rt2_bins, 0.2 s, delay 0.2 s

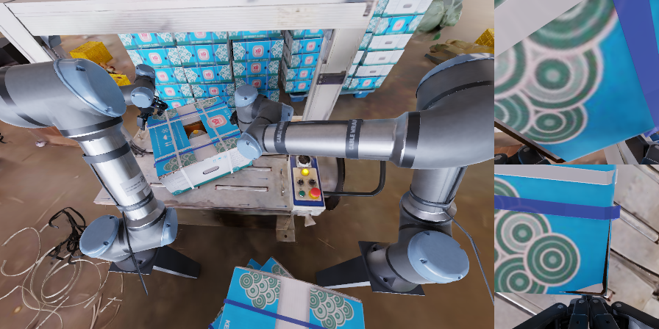R 432 46 139, 13 -2 -99, 56 -83 9, 0. L 597 632 135, -8 43 -90, -100 -1 8, 88. Camera -115 3 757, 59 7 -80, 7 -100 -4

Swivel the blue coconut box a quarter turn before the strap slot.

0 126 129 126 128 128 127 255 132 128 127 128 128 128 0
